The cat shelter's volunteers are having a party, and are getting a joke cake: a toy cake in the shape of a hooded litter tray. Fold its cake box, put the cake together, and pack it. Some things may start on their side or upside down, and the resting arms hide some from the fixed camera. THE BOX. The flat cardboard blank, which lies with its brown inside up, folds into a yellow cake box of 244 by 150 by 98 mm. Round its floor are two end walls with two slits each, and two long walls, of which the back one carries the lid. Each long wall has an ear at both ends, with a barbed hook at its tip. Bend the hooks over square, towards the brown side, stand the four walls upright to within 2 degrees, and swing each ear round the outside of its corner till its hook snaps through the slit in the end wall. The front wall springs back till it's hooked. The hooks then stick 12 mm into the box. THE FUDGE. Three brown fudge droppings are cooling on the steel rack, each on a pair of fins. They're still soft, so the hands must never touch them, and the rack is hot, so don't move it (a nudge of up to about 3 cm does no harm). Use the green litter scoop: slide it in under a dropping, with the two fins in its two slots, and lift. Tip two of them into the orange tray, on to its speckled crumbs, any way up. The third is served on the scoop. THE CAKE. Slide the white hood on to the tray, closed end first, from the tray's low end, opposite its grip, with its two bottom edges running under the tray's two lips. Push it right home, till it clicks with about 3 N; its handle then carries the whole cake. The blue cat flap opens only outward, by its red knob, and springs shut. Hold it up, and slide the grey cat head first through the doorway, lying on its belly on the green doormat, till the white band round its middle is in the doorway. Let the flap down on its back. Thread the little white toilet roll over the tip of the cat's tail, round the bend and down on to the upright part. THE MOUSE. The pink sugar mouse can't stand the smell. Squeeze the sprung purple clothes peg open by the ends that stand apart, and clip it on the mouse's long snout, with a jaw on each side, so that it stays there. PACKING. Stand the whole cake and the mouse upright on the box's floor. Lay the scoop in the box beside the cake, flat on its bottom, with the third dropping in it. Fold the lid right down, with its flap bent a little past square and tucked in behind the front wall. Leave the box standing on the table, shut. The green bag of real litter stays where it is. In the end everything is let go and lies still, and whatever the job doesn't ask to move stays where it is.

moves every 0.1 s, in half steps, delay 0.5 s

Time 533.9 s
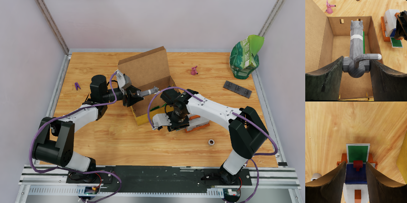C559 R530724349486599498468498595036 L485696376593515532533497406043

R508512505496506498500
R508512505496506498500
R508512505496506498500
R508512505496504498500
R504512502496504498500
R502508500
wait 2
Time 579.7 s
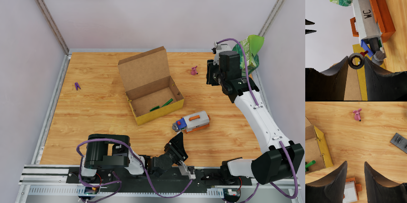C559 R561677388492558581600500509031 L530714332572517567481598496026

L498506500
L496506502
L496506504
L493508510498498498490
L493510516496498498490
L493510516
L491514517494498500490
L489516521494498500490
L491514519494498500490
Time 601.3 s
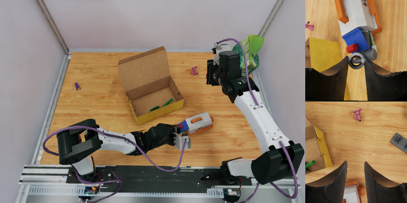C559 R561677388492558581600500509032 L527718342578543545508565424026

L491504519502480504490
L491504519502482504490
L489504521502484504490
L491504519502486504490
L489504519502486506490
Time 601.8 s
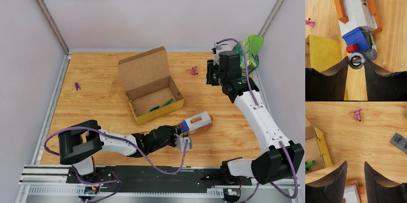C559 R561677388492558581600500509032 L527718342576542549512565425026

L489506519502486506490
L489506519502488506490
L489506519502488504490
L489506519502488504490
L489504519502488504490
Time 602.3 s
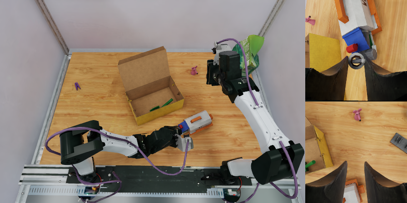C559 R561677388492558581600500509032 L527719341575542551515564425026

L489504521502488504490
L489504521502488504490
L489504519502488504490
L489504519502488504490
L489506519502488504490
L489504519502488504490
L489504519502488504490
L489504519502488504490
L489506521502488504490
L489504521502488504490
L491504513502492504490
L495502508500496502490
L498502504
L496502506500498502520
L496502506500496502520
L496502506500496502520
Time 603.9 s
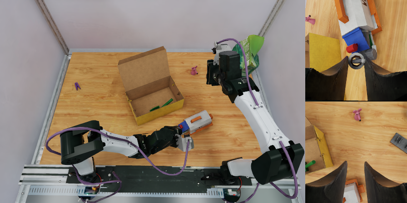C559 R561677388492558581600500509032 L528719341574543551515564425026

L503486510504496494500
L511468513507496486500
L515460513507498484500
L515458513507498482500
L515458513507498482500
L515456515509496483500
L515456515509496483500
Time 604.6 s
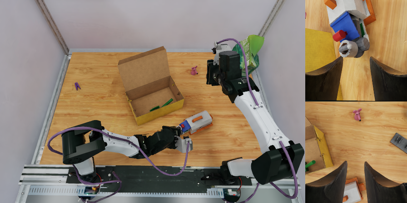C559 R561677388492558581600500509032 L525724341570550550510563423045

L515456515509496483500
L515456515509496483500
L517456515509496483500
L517456515509496483500
L517456515509496483500
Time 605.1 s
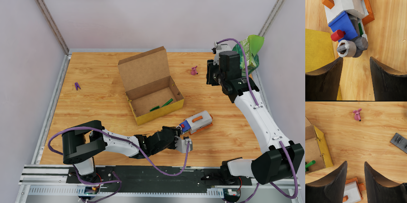C559 R561677388492558581600500509032 L525724340571551550509563423045

L517456515509496483500
L517456515509496483500
L517456513509496483500
L517456513509496483500
L517456513509496483500
L500500500500500500500
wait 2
L504494502
L506490502
L508486503502500494500
L510484505503500492500
L512476507505498490500
L513470509505498486500
L517462511507498482500
L519454513507498480500
L521448515509496479500
L521444517510496477500
L521444517510496477500
L519444517510496477500
L517448517509496479500
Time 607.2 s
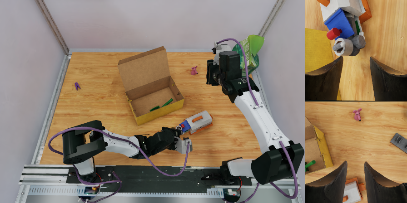C559 R561677388492558581600500509032 L524725340570552549508562422045

L515450517509496481500
L513454515509496483500
L511456515509496485500
L511456515509496485500
L511458515507496484500
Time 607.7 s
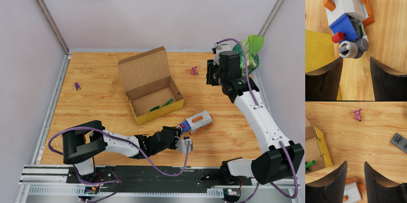C559 R561677388492558581600500509032 L526723340572549550511563423045

L511458515507496484500
L511458515507496484500
L509458515509496485500
L511458515509496485500
L509460515507496486500
L507464512507496488500
L505468512507498490500
L505468512507498490500
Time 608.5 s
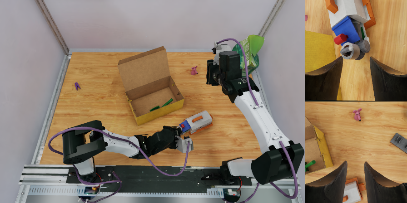C559 R561677388492558581600500509032 L526723340572548550512563423045

L505468512507498490500
L505468512507498490500
L505468512507498490500
L505468510507498490500
L505472508505498492500
L504478504504498494500
L502486504
L502488504
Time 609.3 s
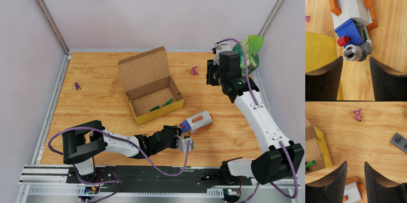C559 R561677388492558581600500509032 L527721341573545551513563424045

L502490504
L502490504
L502490504
L502490504
L502490502
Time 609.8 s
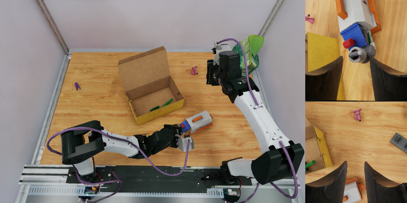C559 R561677388492558581600500509032 L528719341574543552515564425045

L502490502
L502490504
L502490504
L502490504
R499510512502498500507 L494486498
R496522526502496500507 L488482493
R497542548502490500512 L475478484
R496562566502486500507 L463478480
R495566570502484500505 L462484473
R491562572504482500508 L464492472
R487552575508478501507 L464500472498500506500
R487552579512478501506 L460506473495500508500
R490538561510482501500 L467512478495498510500
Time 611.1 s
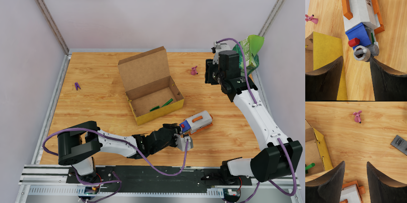C559 R561680392492558581600501510042 L526716341575540553518565426045

R490540559510482501506 L473506488493496508500
R490538563512480501506 L474502498493494508500
R491548574512478503500 L470500502491492507500
R492538560510482501500 L476500504494492506500
R490534561512482501500 L463488514492486503500
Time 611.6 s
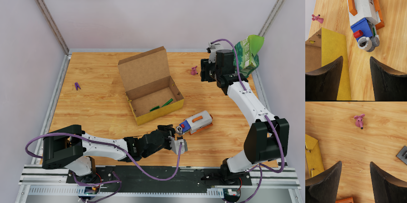C559 R561695405484560579598501518051 L520710337576538553519566427045

R487518569516480501500 L453480521490480501500
R486522585520478503500 L438466532486476501500
R491516570516484503500 L450470527488478499500
R492520566516484501500 L444476532486476499500
R490516567516482501500 L440480534486472499500
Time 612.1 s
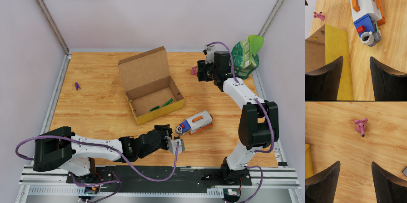C559 R561707414478560577597502526056 L517708336575538554520565426045

R489516581520480501500 L425480541484468499500
R493518572518482501500 L417474549484464495500
R495516554514484501500 L417476549482464493500
R493504542514486501500 L421482545482464495500
R492486536514488501500 L419490545482464495500
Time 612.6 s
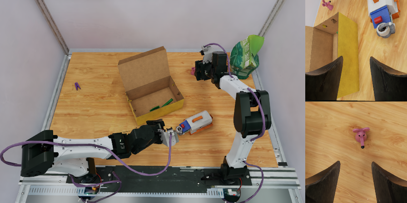C559 R560715423472558576594503533056 L509701341570539560530561426045

R494480528514490501500 L419494543482464493500
R497480520510492501500 L421496541484466493500
R497482516510494501500 L421496541485466491500
R497484514508496501500 L423500539483468489500
R497488512508496501500 L429500538483470489500
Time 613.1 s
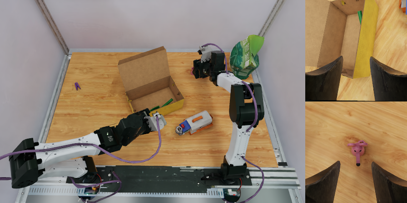C559 R559722432466555576592502539056 L493696350558540571548554431045

R497488512506496500500 L429502538485470487500
R497488512506496500500 L431502538485472485500
R497490510506496500500 L436502536487474485500
R497490510506496500500 L433504538487472485500
R497490510506496500500 L435506538487472483500
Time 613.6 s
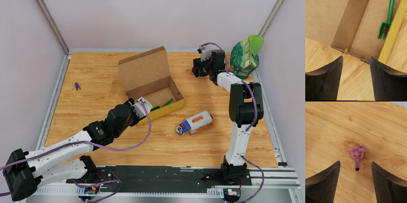C559 R559721434465553577591501541056 L477695360541541581566547442045

R497490510506496500500 L442506536489474483500
R497490510506496500500 L439508540489472483500
R497490510506496500500 L441512544489472481500
R499492510 L443512546491474481500
R501494508 L441510550493472480500
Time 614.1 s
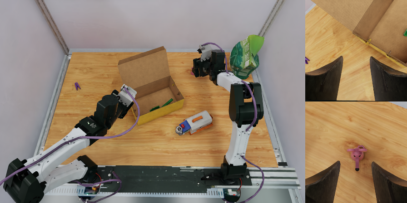C559 R559721434465553577591501541056 L461695368525543587581539457045

R502496504 L442506554497472480500
L446504555499474480500
L444506559501472478500
L442508558503472478500
L442508560503472478500
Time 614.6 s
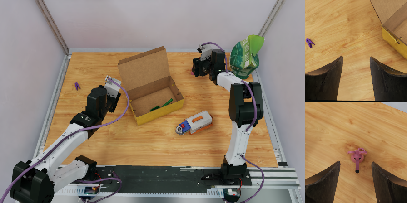C559 R558720435463551578591501542056 L446699375509547588591531474045

L440510560505472478500
L440510562505470478500
L440512562507470480500
L438516564507470480500
L436520564509470481500
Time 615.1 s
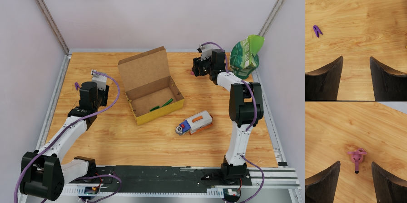C559 R558720435463551578591500542056 L432704382495549587597523493045

L434522564509468481500
L434528564509468481500
L434532564509468483500
L432536562511468483500
L449524547509476489500
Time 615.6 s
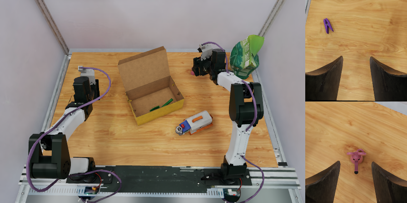C559 R558720435463551578590500543056 L417710392480551584598513515045

L455524541511478491500
L461522538510480493500
L461524540510480493500
L462530536507482492500
L466524530507484492500
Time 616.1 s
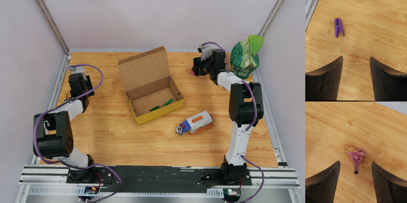C559 R558720435463551578590500543056 L405720400470553580594504533045

L472512528506486494500
L476510525506488496500
L480510523506490496500
L481514521504490496500
L479518517502490496500
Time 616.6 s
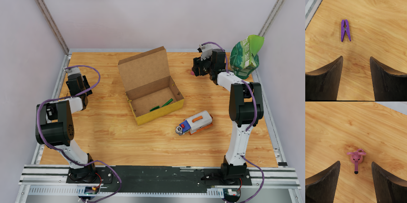C559 R558720435463551578590500543056 L400726403465552578591500541045

L479518519502490496500
L481514517502492496500
L483510515502494498500
L485506513502494498500
L487504513
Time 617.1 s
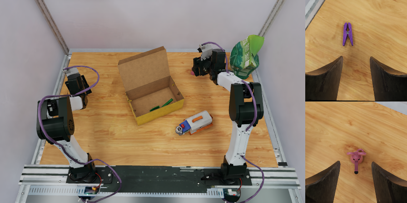C559 R558720435463551578590500543056 L398728405463551577590498544045

L489504511
L489506511
L489506511
L489506511
L489506511
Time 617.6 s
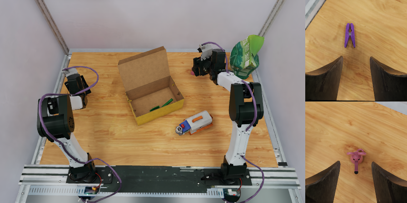C559 R558720435463551578590500543056 L397729406462551577589498546045

L489506511
L491506507
L494504504
hold
hold
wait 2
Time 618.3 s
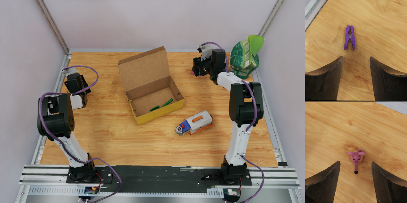C559 R558720435463551578590500543056 L396729407461551577588497547045

hold
R498506504
R495508508
R493516516500502500500
R489518517
R489514515
R489512513
R487508513
R487506515
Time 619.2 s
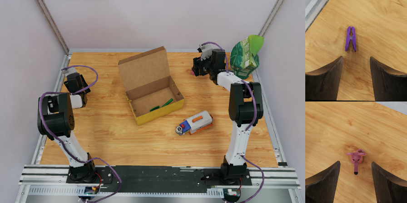C559 R558721436463551578590500543056 L395729408460551577588497548045

R487508515
R489510513
R489508511
R487506509
R488502505
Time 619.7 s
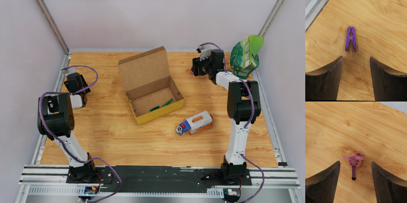C559 R558724438463551578590500543056 L395729408460551577588497548045

R488500505
R488500503
R488500501
R488500501
R488500501
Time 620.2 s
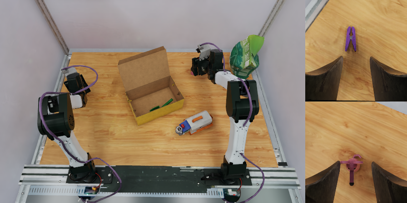C559 R558726440463551578591500542056 L395729408460551577588497548045

R488500501
R488500501
R488500501
R488500501
R488500499
R492500499
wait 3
R502502500498504502460
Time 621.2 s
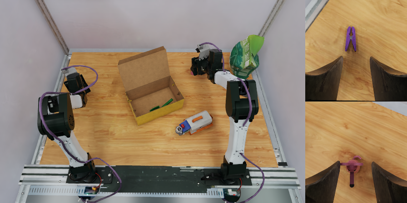C559 R557725441464551578591499542056 L395729408460551577588497548045

R502502500498504502460
R502502500498502500460
R500502500498500500464
R500502500500500500464
R500502498500500500464
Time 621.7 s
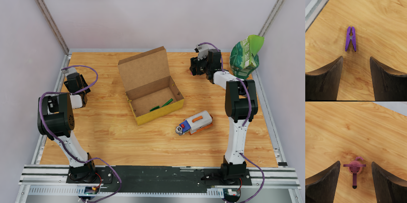C559 R557725441464551578591500542047 L395729408460551577588497548045

hold
hold
R500498498
R500494498
R500486496
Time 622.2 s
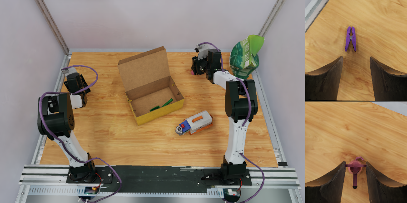C559 R557725441465551579591500541037 L395729408460551577588497548045

R500480496
R500476496
R500472496
R500472496
R500472498
R500474498
R500474498
R500476496
R500476496
R500476496
R500476496
R500476496
